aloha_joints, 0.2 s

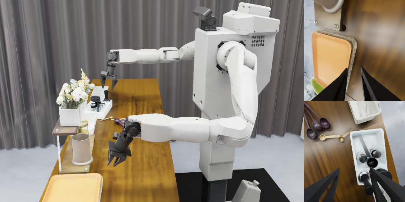R joints -29 -67 26 85 0 -32 77, 600 -497 188, 21 27 -94, 88 -47 6, 64. L joints 29 54 -31 -88 -21 15 64, 668 393 120, 42 -16 -89, -91 -6 -42, 28. Torso joints -65. Base. Camera 775 1736 902, -20 -92 -34, -98 21 0
[0.513, 0.947, -0.545, -1.536, -0.373, 0.263, 1.116, 0.31, -0.512, -1.162, 0.459, 1.492, -0.001, -0.558, 1.349, 0.71, -0.065, 0.000, 0.000, 0.000]

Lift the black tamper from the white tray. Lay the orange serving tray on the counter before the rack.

[0.619, 0.924, -0.617, -1.407, -0.441, 0.141, 1.184, 0.31, -0.618, -1.164, 0.549, 1.426, 0.098, -0.484, 1.438, 0.64, -0.065, 0.000, 0.000, 0.000]
